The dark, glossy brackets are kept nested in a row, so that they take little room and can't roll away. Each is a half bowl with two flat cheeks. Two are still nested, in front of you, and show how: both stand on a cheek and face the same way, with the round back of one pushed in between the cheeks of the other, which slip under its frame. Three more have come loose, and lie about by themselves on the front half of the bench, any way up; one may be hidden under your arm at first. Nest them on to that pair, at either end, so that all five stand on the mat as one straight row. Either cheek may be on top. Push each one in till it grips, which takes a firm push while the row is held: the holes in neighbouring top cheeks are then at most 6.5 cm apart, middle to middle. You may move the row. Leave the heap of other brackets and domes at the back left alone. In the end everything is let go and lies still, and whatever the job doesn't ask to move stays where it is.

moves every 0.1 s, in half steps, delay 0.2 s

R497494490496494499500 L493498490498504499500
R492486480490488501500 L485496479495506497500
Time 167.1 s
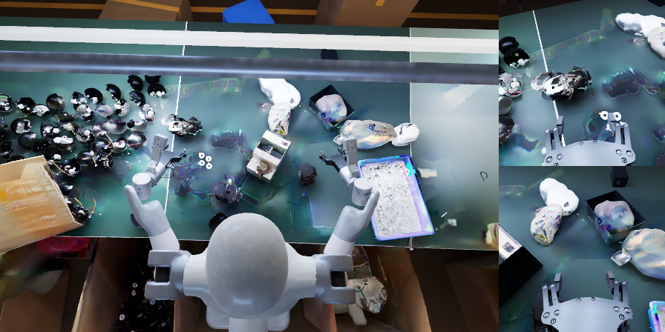C573 R584779348483558580598501520071e569772226 L421779354524559577595501469071e428773235

R484468455481472500500 L464494450487512498500
R478454436472460498500 L451492429482520495500
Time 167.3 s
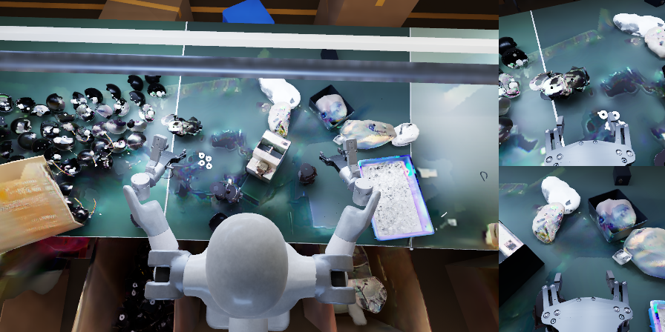C573 R583779346481560578597502523071e572771226 L421779353526559576594500467071e426772234

R485444425468454491500 L436488413475522495500e369440454
R484442421469452489500 L433490403470524492500e363420450
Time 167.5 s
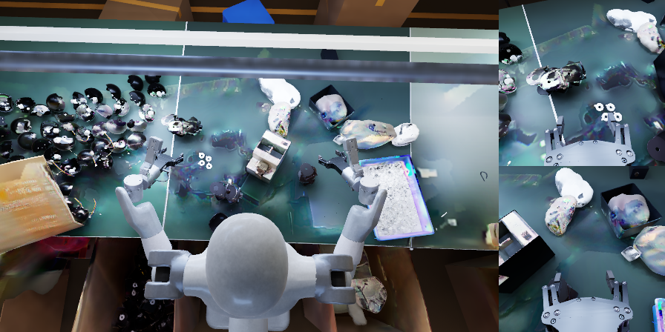C573 R580775341470566569594507534071e582767226 L418778347532562571592496461071e419770232

R489442422471454488500e642356494 L435494405467522494500
R488446420471456488500e625334493 L444494413469520493500
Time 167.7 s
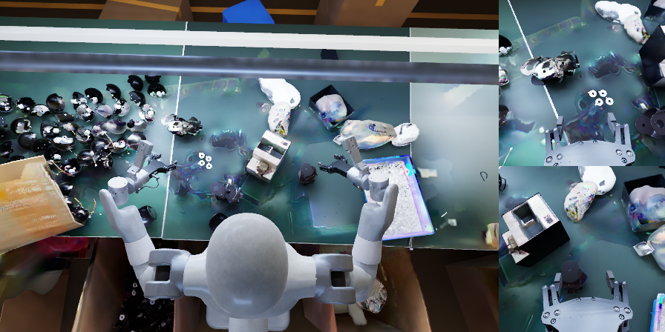C573 R577769333460573556587510549071e597757226 L413776338541566562588489454071e406764228

R498458432474464485500 L456496426471518494500
R499466442479470487500 L462500436475514495500
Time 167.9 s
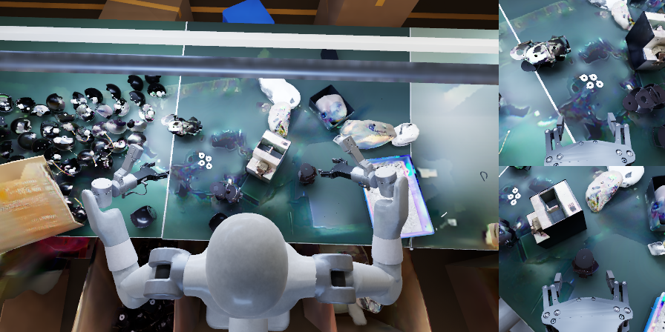C573 R573763324453578541577514562071e610744225 L408775329549571551583480448071e394754224

R498476461485480492500 L474502458482510497500
R501486477491488492500 L483506472487506500500
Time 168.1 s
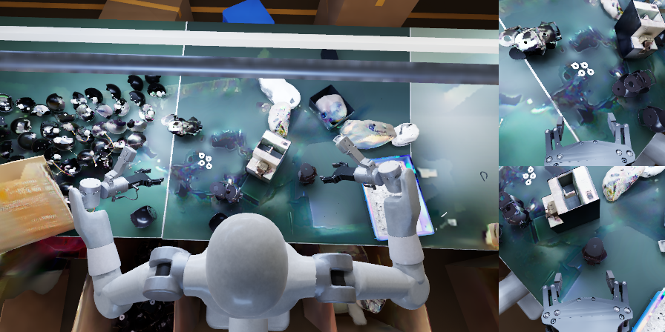C573 R572758318452583528570517570071e619729225 L404774322554573542579473445071e385743220

R501494489497494497500 L492504488494502500500
R501498496 L496502495
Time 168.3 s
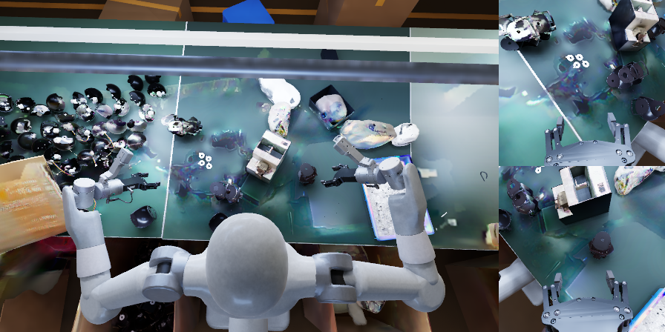C573 R572756314452585522566518573071e622721226 L402774318556575536577469444071e381737219

hold
hold
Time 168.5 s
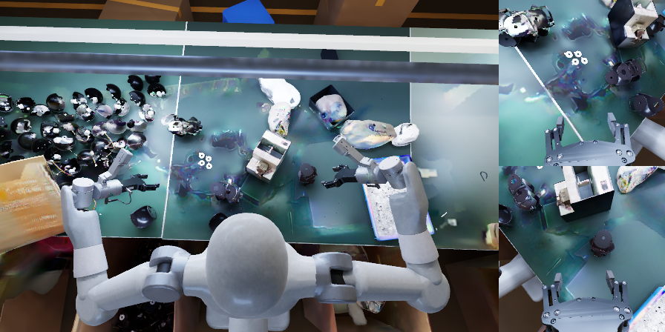C573 R572756313453586520565518574071e622719226 L401774317556575534577468444071e380735218

hold
hold
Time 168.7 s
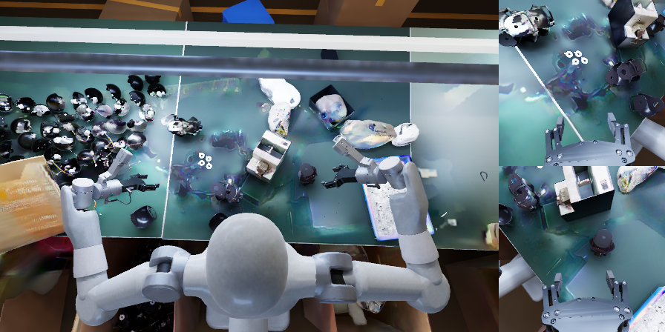C573 R572756313453586520565518574071e623719225 L401774317556575534577468444071e380735218

R498506501 L514510498501510502500
R498512501502504499500 L530518497502520506500
R499526502504508499500 L562536491505540511500
R499538502506512498500e490524474 L584550489510558514500e470450532
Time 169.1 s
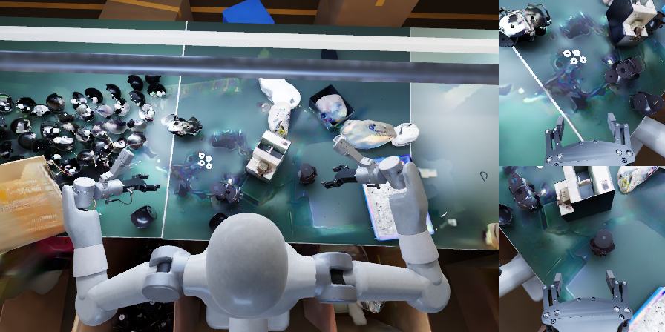C573 R572756313453586521565518574071e622720225 L403775316557576532575469441071e380734219

R497556505510518497500e483538464 L594554478510566514500e463434543
R498572501510520497500 L589558462509568516500
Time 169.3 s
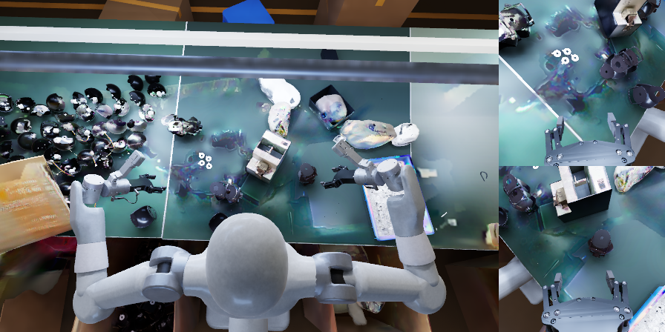C573 R572759314454586524567516572071e621722224 L410779316558577525565474429071e378732221

R493578498510522499500 L589548456512570511500
R494580502512522498500 L583540456513570509500e480444565
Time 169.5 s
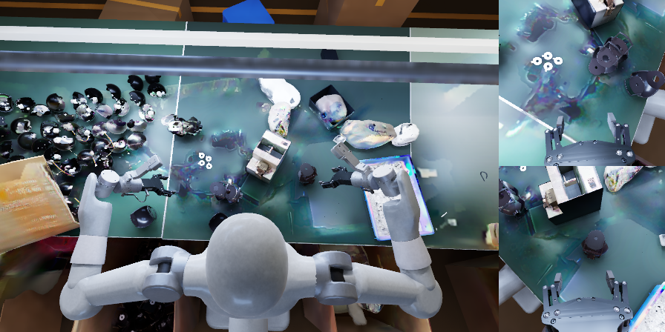C573 R573764315458585531572511568071e619726220 L419785313559579514547480414071e375726226

R490580503511522501500 L576534454512570507500e489470560
R489580504511522503500 L568532448513570509500
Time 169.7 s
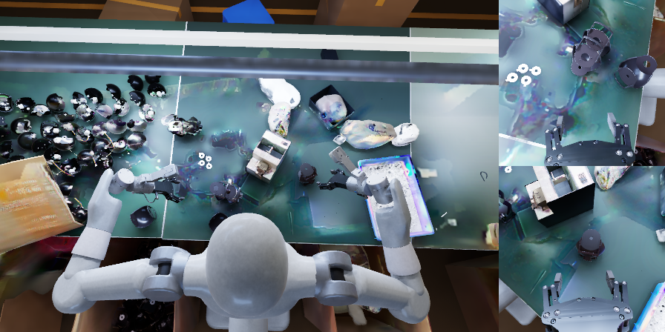C573 R573772316462584538578507562071e615734215 L429790308559581503525486404071e373722231

R487570506511520503500e447548456 L573528452514570504500
R487562506511518501500e453536462 L579526451513570500500
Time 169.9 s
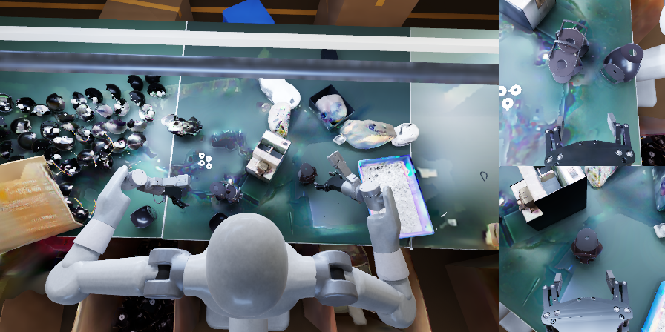C573 R573780317466583545583503556071e609741211 L435794303555583491500490401071e372720237

R490550507508514500500 L572528455512568498500e519534555
R486544510507512502500 L564532457510566499500e513508569
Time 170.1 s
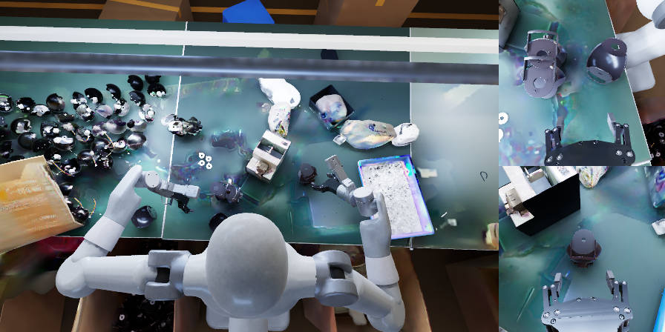C573 R572786318469580551586501550071e604746207 L442798297550585482475494403071e374726241

R489534512505508503500 L543536468509556501500
R491528511502506501500 L531536480506546500500
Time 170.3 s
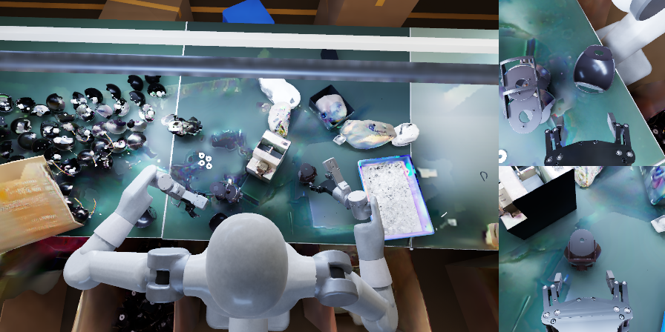C573 R571791319472579555589499546071e600749204 L449801292545585473453497412071e376730246

R497518509 L519532488502526499500e512502540
R498512507 L511526495501512502500
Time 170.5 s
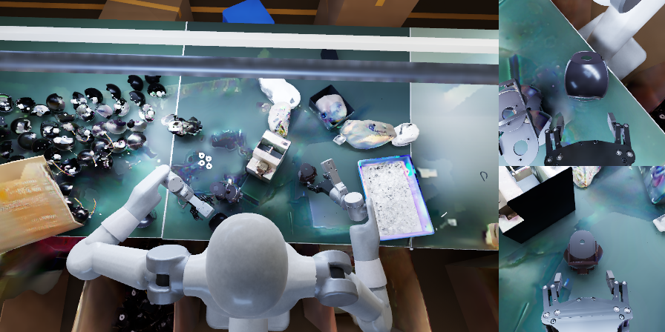C573 R570794320473578557590499544071e597751204 L453805289539586467437499423071e378730252

R501506504 L502514499
Re507494502
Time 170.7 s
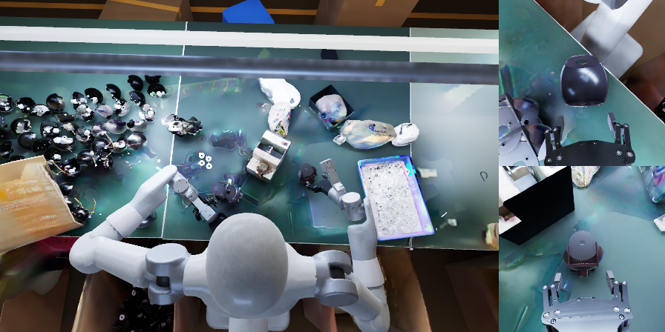C573 R570796321473578557590499544071e597752204 L455808287536586465431499428071e379731255

Re507494502
hold
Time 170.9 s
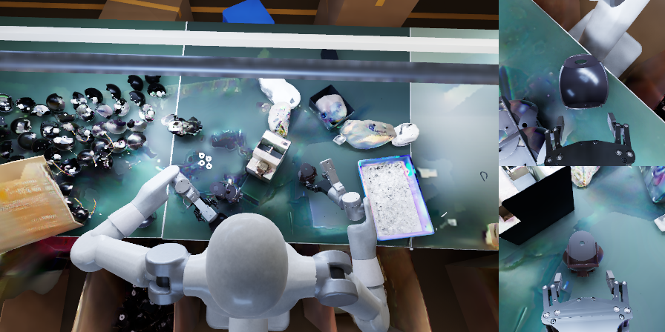C573 R570796321473577557590499543071e597752204 L455809287535586464430499428071e379731256

hold
hold
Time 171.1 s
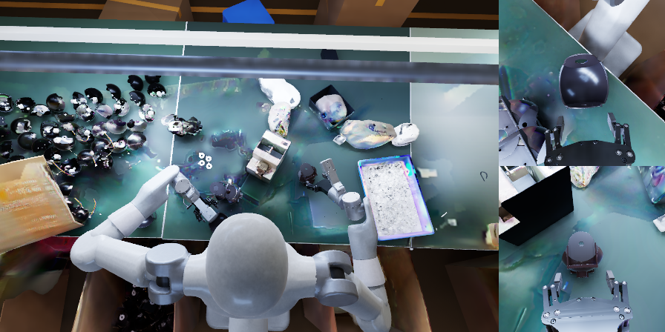C573 R570796321473577557590499543071e597752204 L455809287535587464430499428071e379731256

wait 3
R498514507 L504514499503500495500
R493528512501502502500 L507530496504498493500
R489532520 L510540484
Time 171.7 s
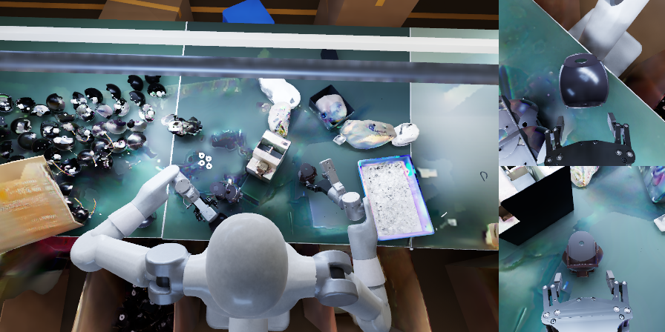C573 R570797321474578557590499543071e597752204 L455810288536587465430500429071e379732256

R486532523 L513542479e502500508
R489526524 L518534482e504498513
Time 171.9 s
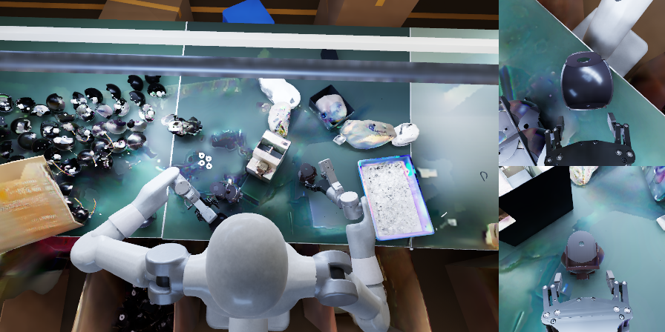C573 R569800323474578557590499543071e596753205 L456813287538586467430503428071e379732255

R492520521 L510526491
R494510514 L509518495
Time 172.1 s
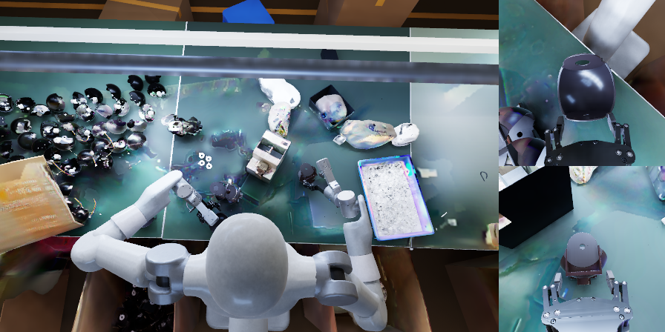C573 R568804325473578557590500543071e596755207 L458817285538586466431503428071e380733256

R497506509 L506512494
R498502507 L503506495
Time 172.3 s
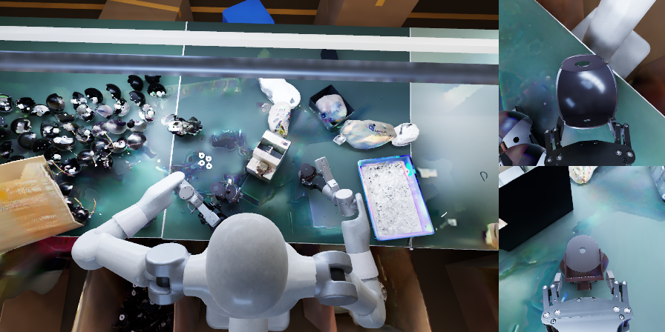C573 R567806326473577557590500543071e595756209 L459819284538586466430503428071e380733257

L499504498e497492505
L499502498e497492505
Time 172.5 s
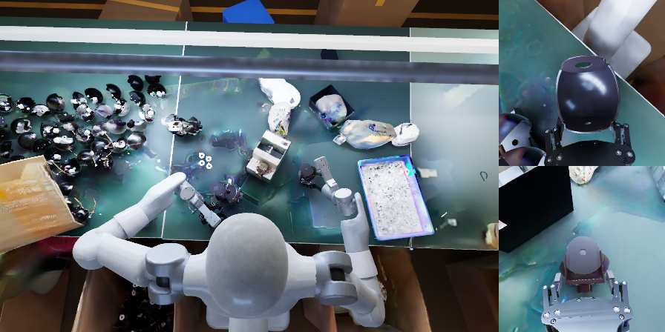C573 R567806327473577557590500543071e595756209 L459820284538586466430503428071e381733257

hold
hold
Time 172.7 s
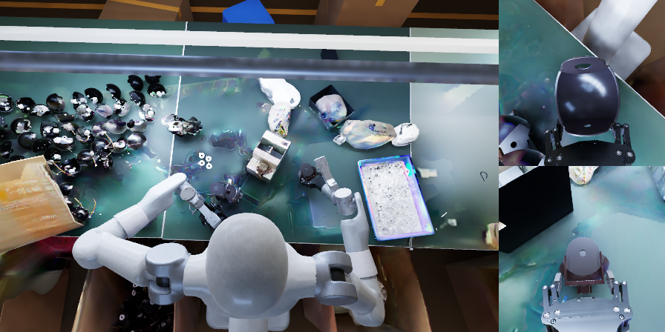C573 R567806327473577557590500543071e595756210 L459821284538586466430503428071e381733257

hold
hold
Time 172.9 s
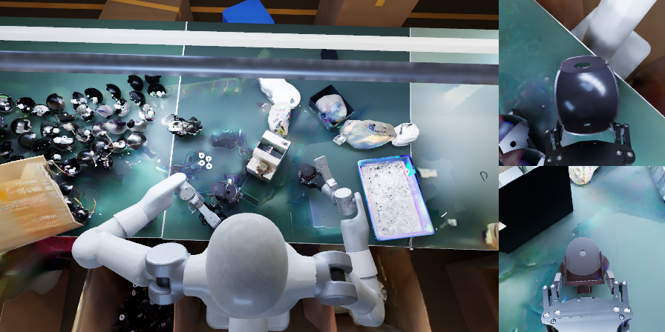C573 R567806327473577558590500543071e595756210 L459820284538586466431503428071e380733258

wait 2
R499500498500500500460 L502500499499500498460
R499500498500500500460 L500500500499500498460
R500500500500500500460 L498500501500502500460
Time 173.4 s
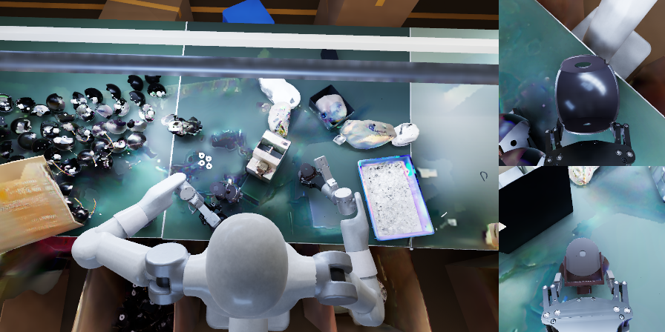C573 R567806327473577558590500543066e595756210 L459820284538586466431503428065e380732258

R500500500500500500460 L500500500500500500460
R500500500500500500460 L500500500500500500460
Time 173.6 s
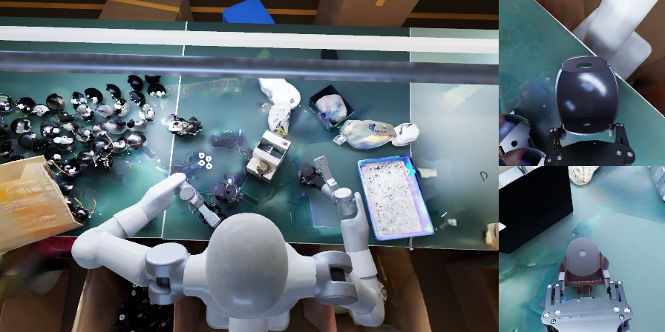C573 R567806327473577558591500543059e595756210 L459820284539586466431503428059e380732258

R500500500500500500460 L500500500500500500460
hold
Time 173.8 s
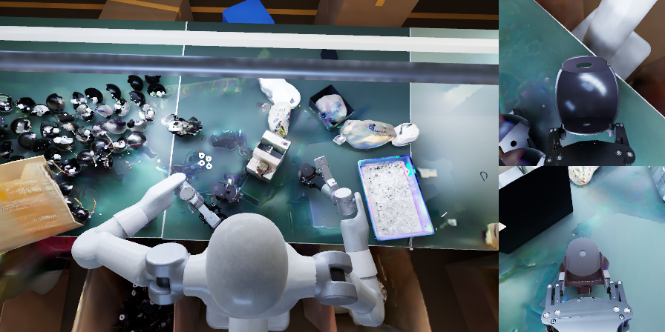C573 R567806327473577558591500543059e595756210 L459820284539586466431503428059e380732258

hold
R500494500 L500486500
R500488500 L500472500
R500472500 L500454506518512490490
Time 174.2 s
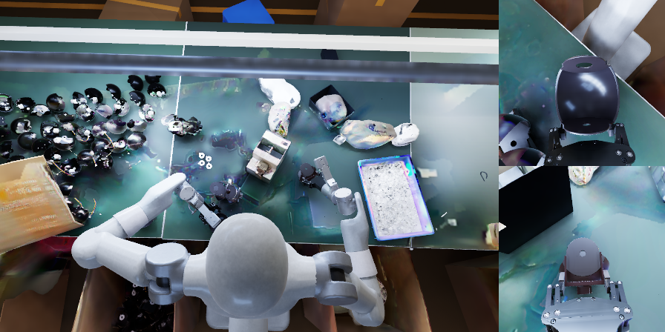C573 R567806327473577558591500542059e595756210 L459820284539586466431503428059e380732257

R498460501500496500490 L499444511532522482490
R496454499497488503490 L492446515544532478490
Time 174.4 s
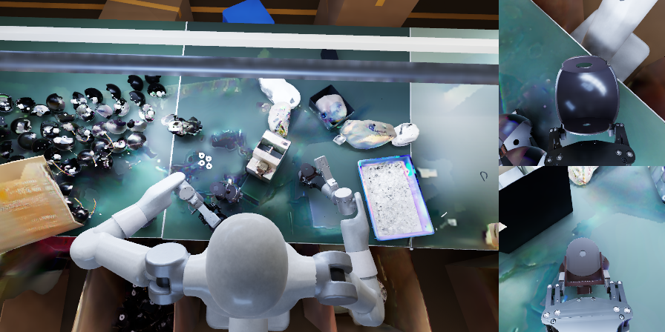C573 R567805327474578557591500542059e595756210 L459817284539586467430505429059e379730257

R493454498493482504490 L487454521549538477490
R490458495492480502490 L485462526550542478490
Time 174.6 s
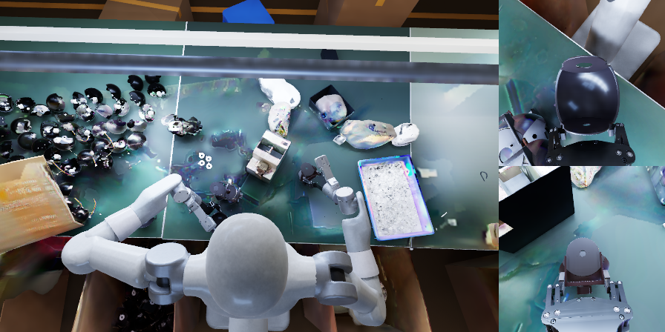C573 R566801326472578556590501544059e597755211 L459811286543587475424520438059e376725253

R485464492492478502490 L480470531550544480490
R471474480493472504490e550452527 L481476535549544483490
